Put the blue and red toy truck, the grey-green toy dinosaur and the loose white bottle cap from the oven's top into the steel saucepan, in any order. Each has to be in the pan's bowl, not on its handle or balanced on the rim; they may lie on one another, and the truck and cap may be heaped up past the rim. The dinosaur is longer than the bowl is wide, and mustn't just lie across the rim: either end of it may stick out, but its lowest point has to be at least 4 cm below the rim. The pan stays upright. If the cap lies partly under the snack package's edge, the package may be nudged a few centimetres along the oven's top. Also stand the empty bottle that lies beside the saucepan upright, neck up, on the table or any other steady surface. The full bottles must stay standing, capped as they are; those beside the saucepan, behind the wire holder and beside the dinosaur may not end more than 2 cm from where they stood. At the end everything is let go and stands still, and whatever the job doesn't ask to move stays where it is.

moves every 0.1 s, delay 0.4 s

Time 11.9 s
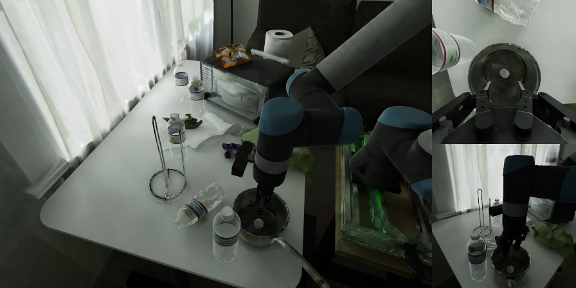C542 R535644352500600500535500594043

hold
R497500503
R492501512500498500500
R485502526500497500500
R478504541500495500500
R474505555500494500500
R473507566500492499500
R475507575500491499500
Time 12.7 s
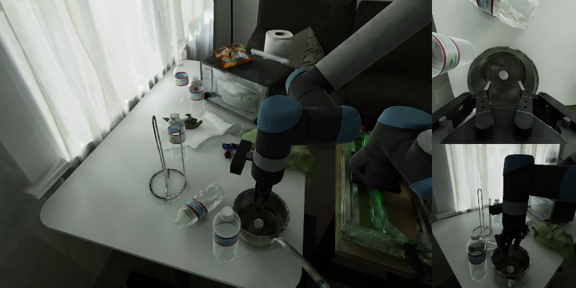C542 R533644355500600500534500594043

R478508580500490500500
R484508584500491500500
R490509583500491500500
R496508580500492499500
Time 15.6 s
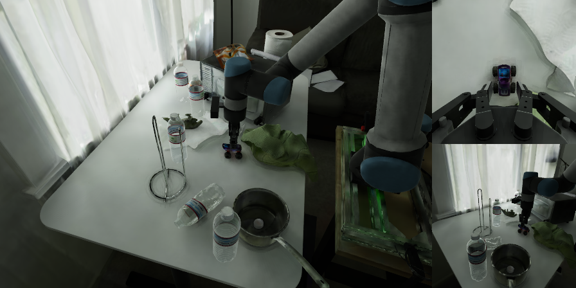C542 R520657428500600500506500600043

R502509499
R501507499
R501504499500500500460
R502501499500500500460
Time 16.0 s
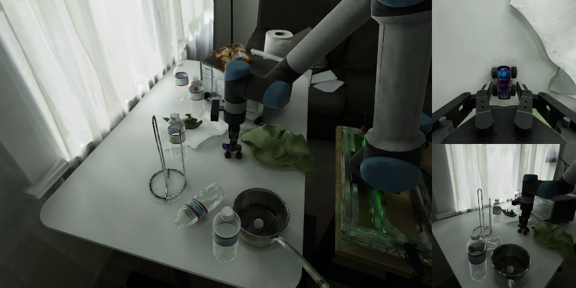C542 R520660428500600500506500600043

R502501499500500500460
R501500499500500500474
R501500499500500500474
R501500499500500500474
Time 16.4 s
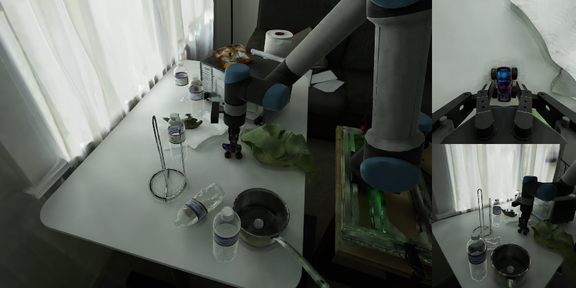C542 R520661428500600500506500600033

R501494499
R501488499
R501489500
R500488500
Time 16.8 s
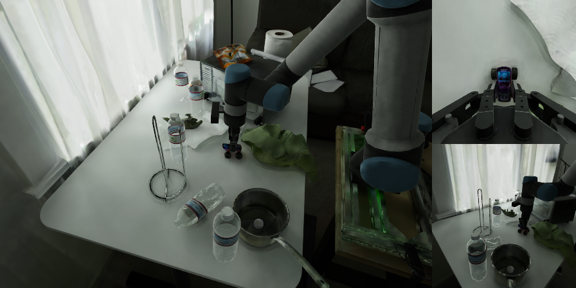C542 R520661428500600500506500600026

R499486501
R499487501
R498493501
R498498501
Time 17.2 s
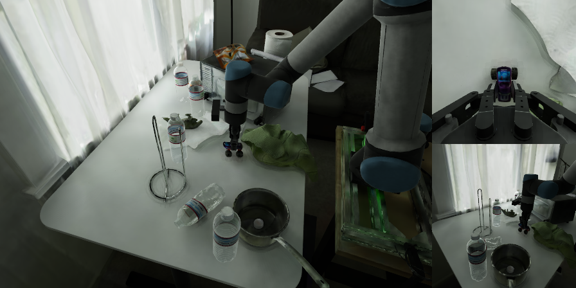C542 R520659427500600500506500600026

R499498501
R499498501
R499498500
hold
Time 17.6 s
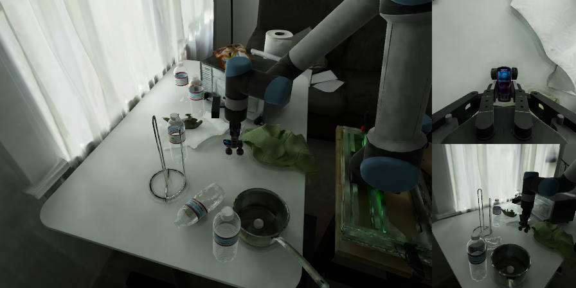C542 R520656427500600500506500600026

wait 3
R498496492
R495488469500498500490
R494477437500495500490
R497468408500492500490
R507462390500490500490
R519460383500489500490
R531462388500489500490
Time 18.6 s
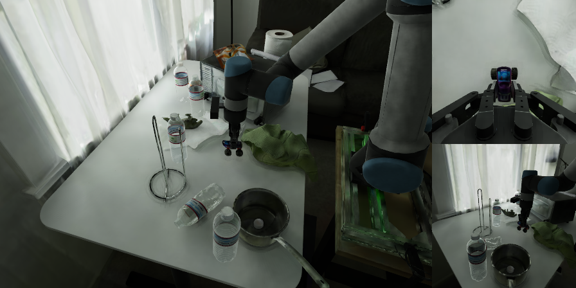C542 R519653421500600500505500600026

R538467402500491500490
R538475424500493499490
R528484453500495499490
R515494480
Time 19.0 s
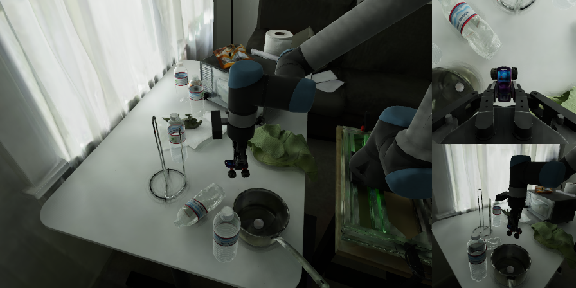C542 R522639382500600500492500600026

R504499495
R502501500
R501501500
hold
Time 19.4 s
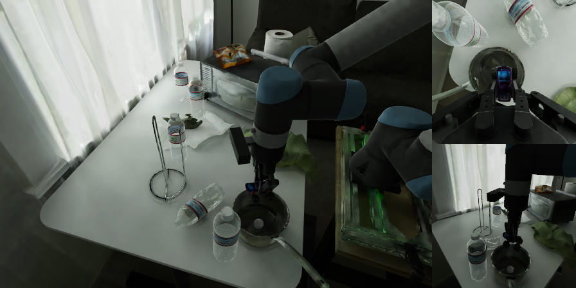C542 R533630356500600500483500599026

R501502500
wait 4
R500507500
R500512500
R501511500
R501511500
R500512500
R500511500
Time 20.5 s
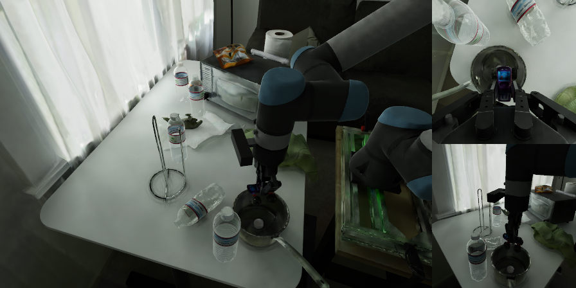C542 R533632356500600500483500599026

R500511500
R501513500
R500511500
R500510500
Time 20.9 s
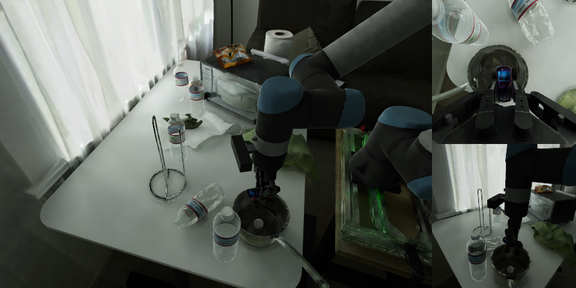C542 R534636356500600500483500599026

R500512500
R500510500
R500511500
R500512500
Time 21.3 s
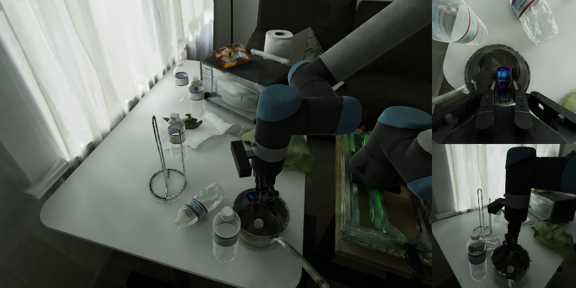C542 R534640356500600500483500599026

R500517500
R500516500
R500516500
R500516500
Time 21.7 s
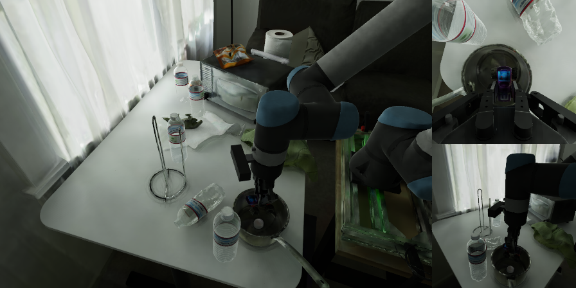C542 R534644356500600500483500599026

R501517500
R501517500
R501511500
R500509500
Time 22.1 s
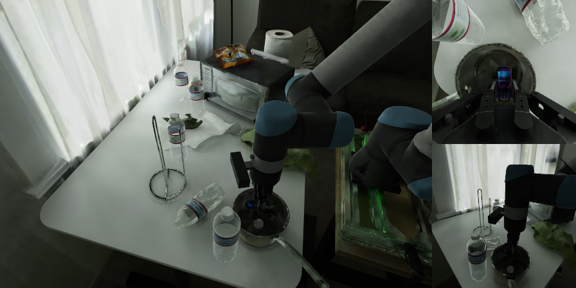C542 R534649356500600500483500599026

R500509500
R500508500500500500516
R500503500500500500516
R500500500500500500516
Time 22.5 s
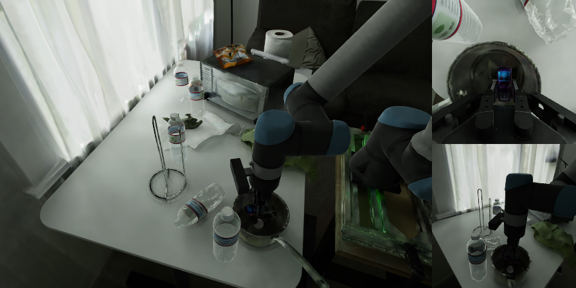C542 R534654356500600500483500599026

R500500500500500500510
R500494500
R500489500
R500485500
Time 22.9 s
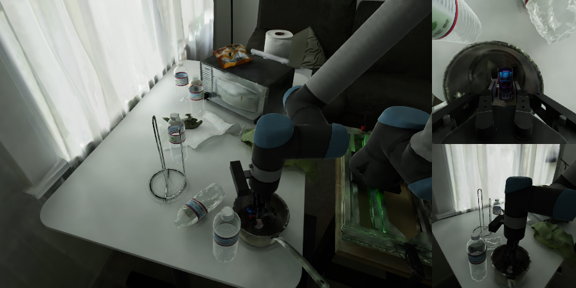C542 R534656356500600500483500599037

R499484500
R498484500500500501510
R498483500500500501510
R498484500500500501523
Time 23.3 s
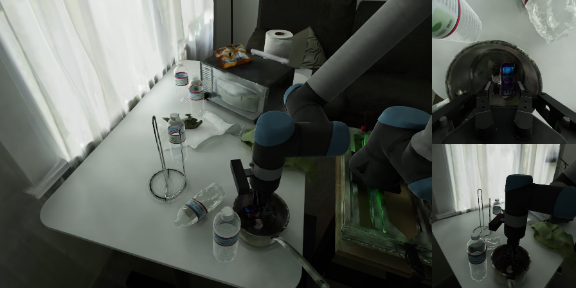C542 R534654356501600500483500599042

R498483500500500500514
R497489500500500500513
R497493500
R498498500
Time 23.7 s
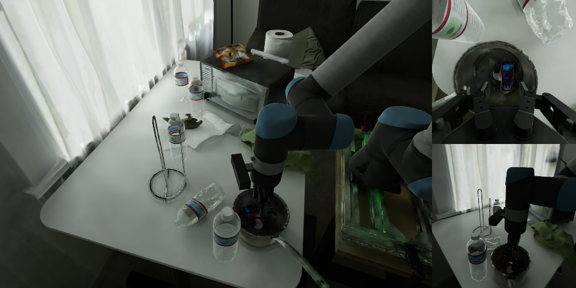C542 R534649356501600500483500599052

R498498500
R498498500
R499498500
hold
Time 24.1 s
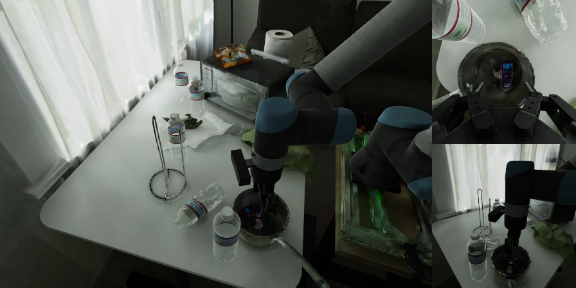C542 R534646356501600500483500599066

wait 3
R492498508501501500500
R473492532502502498500
R449485567504504495500
R435478604505506491500
R437475630504507489500
R451473644503507488500
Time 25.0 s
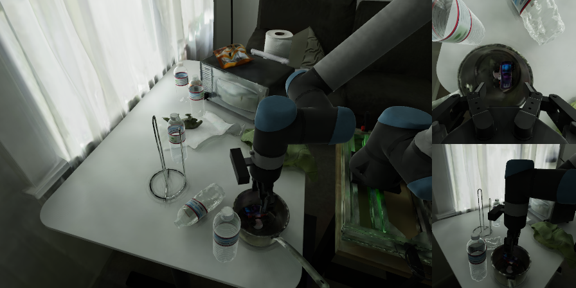C542 R531645360501600501484499599066

R469474641501506489500
R486478620500505490500
R496486580499503493500
R500495537499501496500
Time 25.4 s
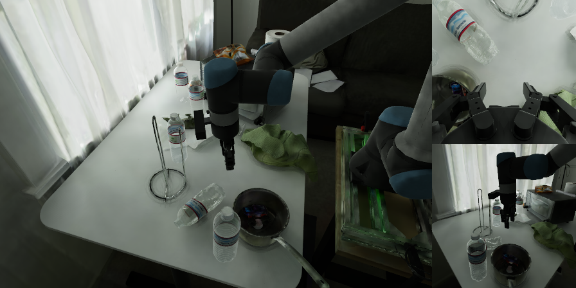C542 R511637396511599505491496600066

R501501509
R501503501
R500503501
R500502500
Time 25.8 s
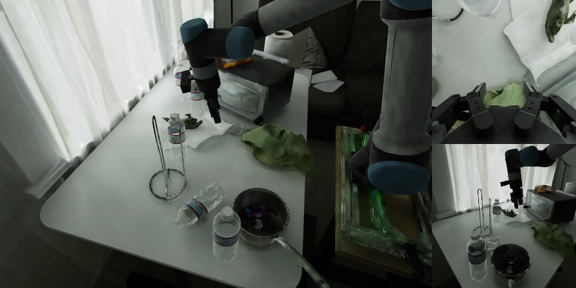C542 R505629434522597504496497600066

R500502500
hold
hold
R497501503
R487502510500501499500
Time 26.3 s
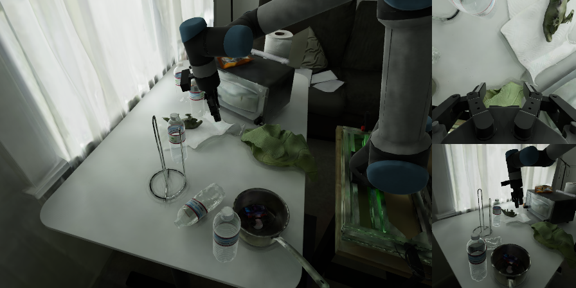C542 R505630435523597503496497600066

R473504520500501498500
R460508530500502497500
R452513537499502496500
R447519542499503495500
R447524543499503494500
R450529543499503494500
R455532540499503494500
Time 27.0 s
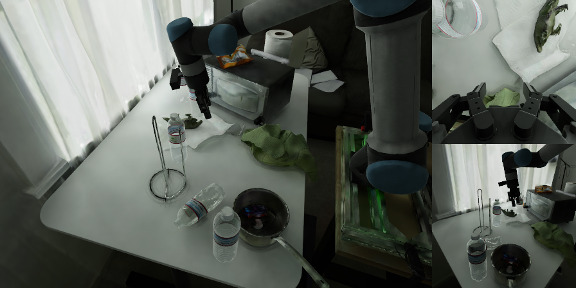C542 R495632443526597503497498600066

R462533535499503495500
R470531528499503496500
R479526521499502497500
R488517514
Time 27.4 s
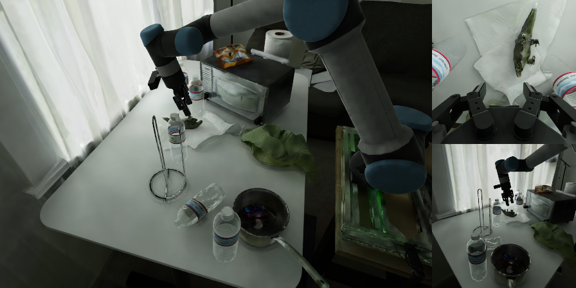C542 R476640458532595500501499600066

R495508506
R500502502
hold
hold
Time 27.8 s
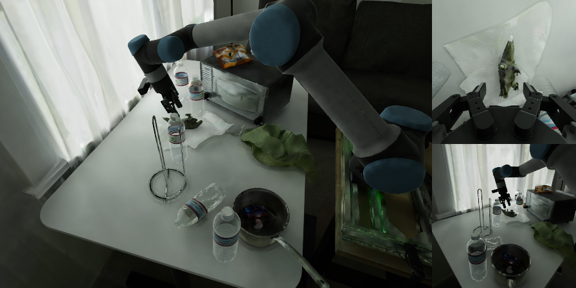C542 R466651468537593498504500600066

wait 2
R503505500500499500500
R505510499500498500500
R506513499
R506511500501498500500
R506511500
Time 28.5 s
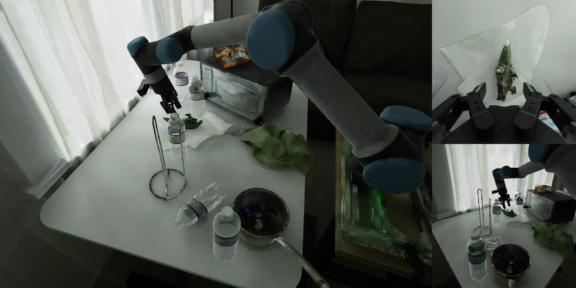C542 R465652469537593498504501600066

R506511500
R505511500
R505510500
R504506500
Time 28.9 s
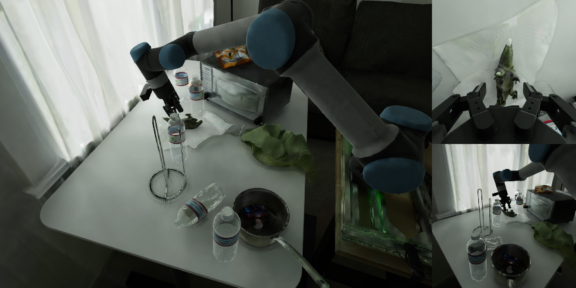C542 R468658469538593500501500600066

R504506500
R503507501
R504507500
R503507500
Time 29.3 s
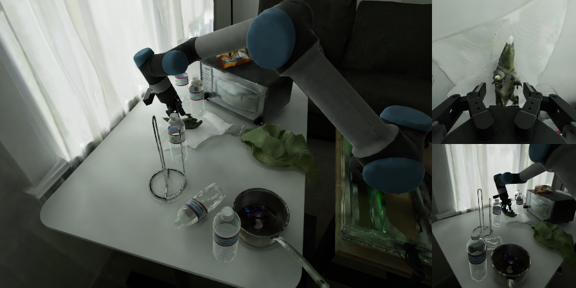C542 R469662469538593500501500600066

R504507500
R503505501
R502503500499500500460
R501501500500500500460
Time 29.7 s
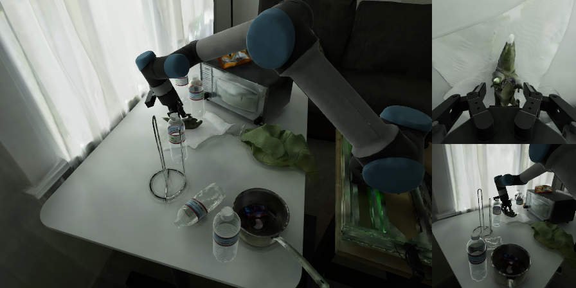C542 R471665469538593500501500600066

R500500500500500500460
R501500500500500500460
R500499499500500500460
R500499499500500500460
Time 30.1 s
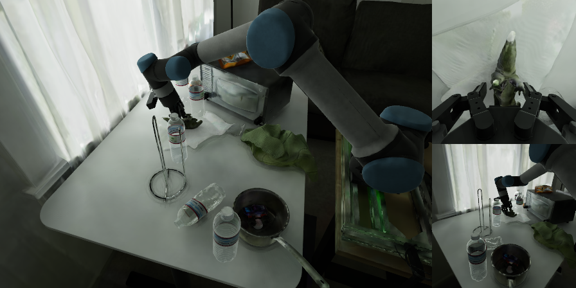C542 R471666469537593500501500600056

R500499500500500500460
R500498500
R500492500
R499487500
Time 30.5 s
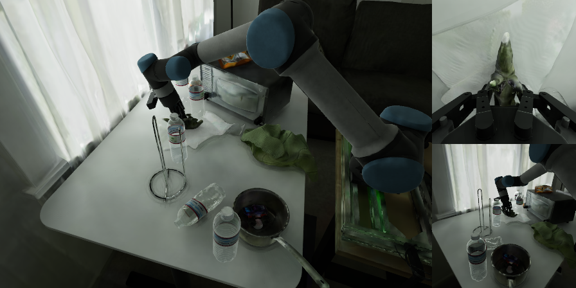C542 R471666469538593500501500600041

R499482500
R498481500
R499486500
R498492501
R498497501
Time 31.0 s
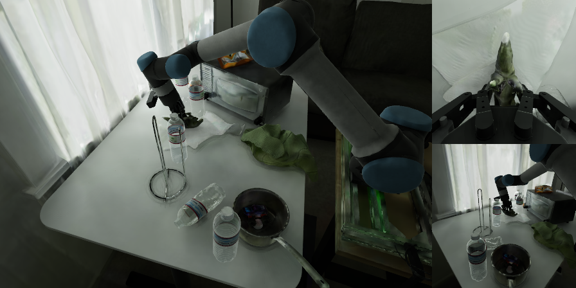C542 R472664469538593499501500600041

R498497501
R499498500
R499498500
hold
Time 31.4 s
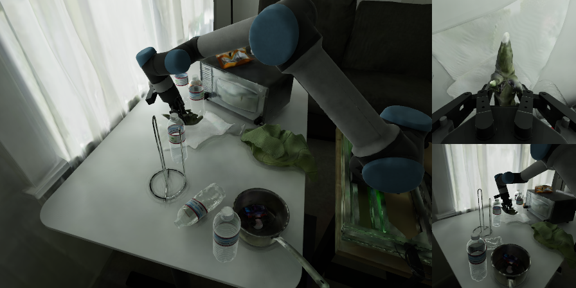C542 R472660469538593499501500600041

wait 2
R501497499
R504493494501500502490
R509487488501500504490
R515482480502500505490
R521477474503499507490
R527475468503499508490
R533474464503499509490
R537476461503499509490
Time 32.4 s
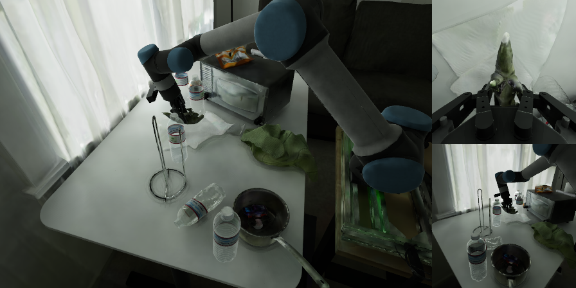C542 R473657466535594500501499600041

R542479458504499509490
R544482458503499509490
R544485460503499509490
R541489464502499508490
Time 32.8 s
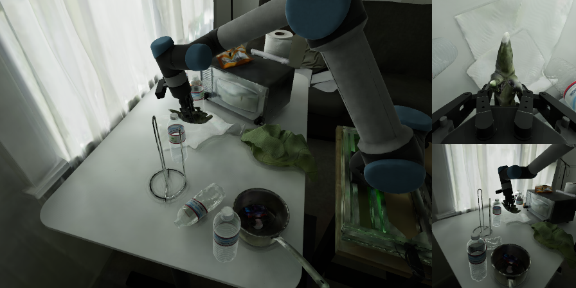C542 R483648455525597504500495600041

R537493468502499507490
R530497475501499505490
R519499484501499503490
R509501493
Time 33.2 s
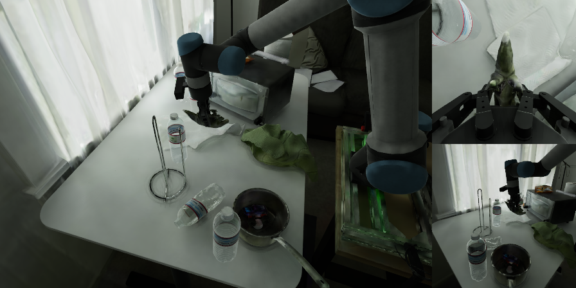C542 R498641441513599509500491600041

R503501498
R501502499
R501501499
R501502499
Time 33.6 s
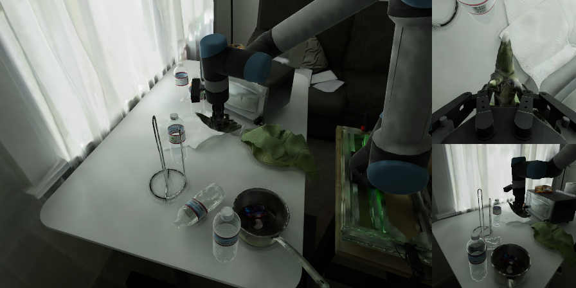C542 R508639433507599511500489599041

R501502500
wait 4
R500500489501500501490
R497499461501499505490
R497496422502498512490
R502493388501497518490
R515490367499497521490
R532488360495496522490
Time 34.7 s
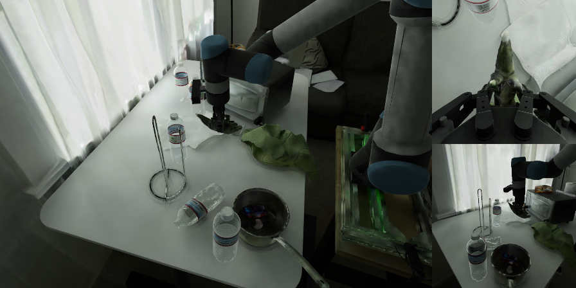C542 R508639430506599511499489599041

R547488367492496522490
R555488385490495519490
R552491413490496515490
R537493446493497509490
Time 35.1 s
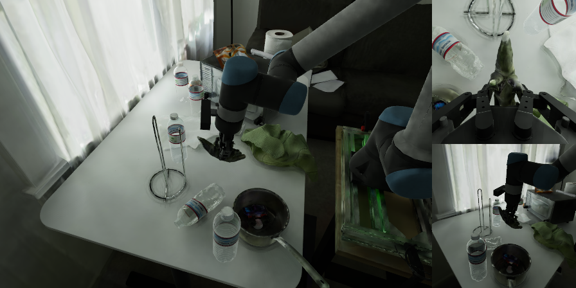C542 R510637390485598512498488599041

R517496476496499504490
R504497494
R500499499
hold
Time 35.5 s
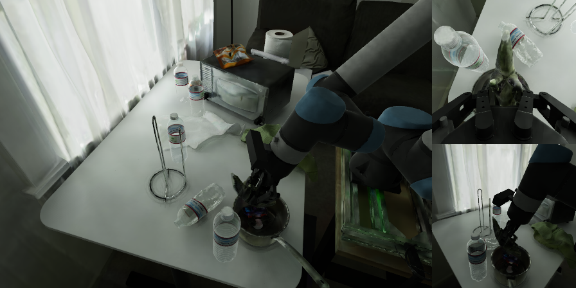C542 R528634351463593500495498600041

hold
hold
hold
R499505500
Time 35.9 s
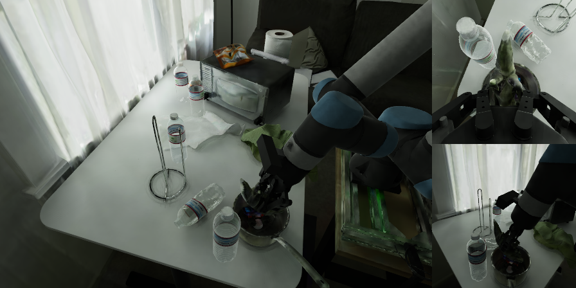C542 R531634348462592498494500600041

R499510500
R499516500
R500516500
R500517500
R501517500
R501518500
R501518500
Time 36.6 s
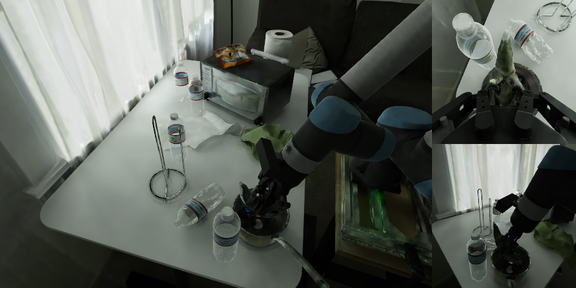C542 R530638348461592498494500600041

R501517500
R501517500
R502517500
R501518500
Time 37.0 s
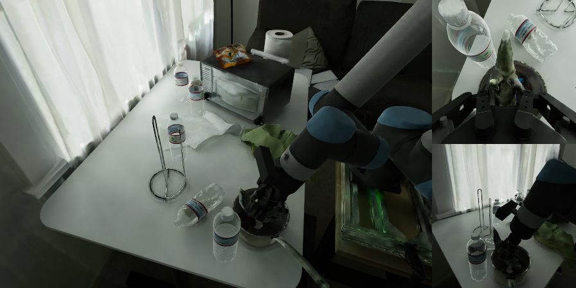C542 R530642348461592498494500600041

R501516500
R501514500
R502508500500500500515
R502505500500500500515
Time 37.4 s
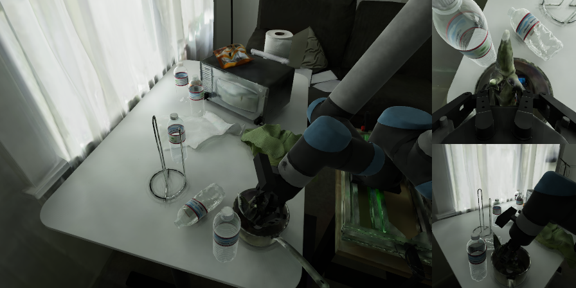C542 R530648348461592498494500600041

R501502500500500500515
R501502500500500499510
R504496500
R505491501
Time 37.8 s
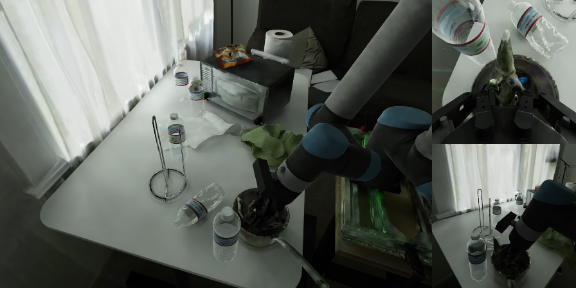C542 R530652348460592497494500600046

R506485501
R506485501
R507485500
R507486500
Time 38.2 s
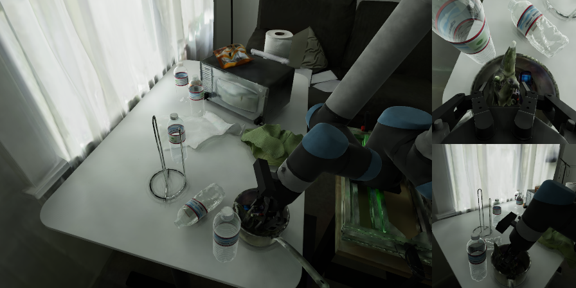C542 R531651348461592497494500600056

R506485500
R506485501
R505485500500500500512
R504484500500500500512
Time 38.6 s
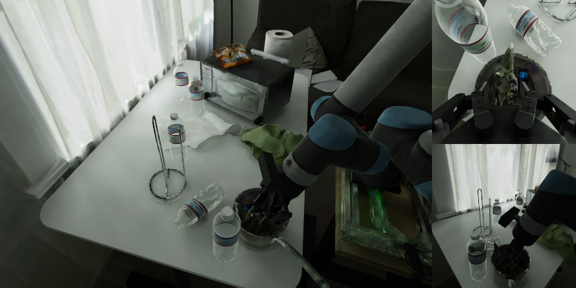C542 R533646348461592497494500600056

R503484500500500500521
R502483501500500501510
R500489500500500501509
R499494500
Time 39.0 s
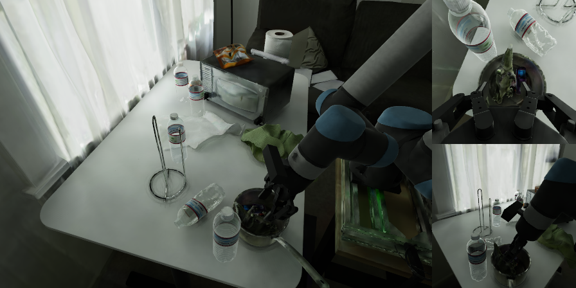C542 R535640348462592497494500600068

hold
hold
hold
R491499506503499498500
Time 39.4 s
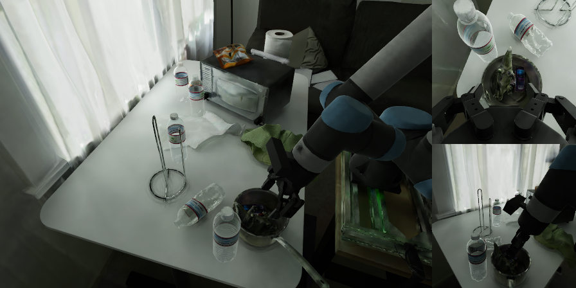C542 R536636348461592497494500600078

R472498520508496494500
R449496541514491489500
R435495558516488484500
R435494567516486481500
R446494563513487482500
R466495546508491487500
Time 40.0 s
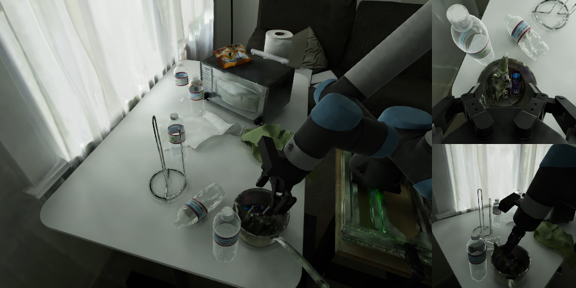C542 R530635352465594502491495599078

R485498523503496494500
R497500506
hold
hold
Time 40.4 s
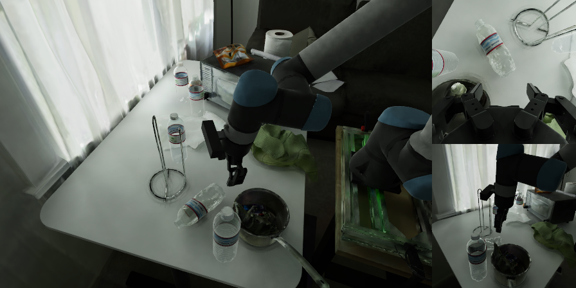C542 R509633374485598515472481594078

hold
hold
R497503499501499498500
R489508494504496493500
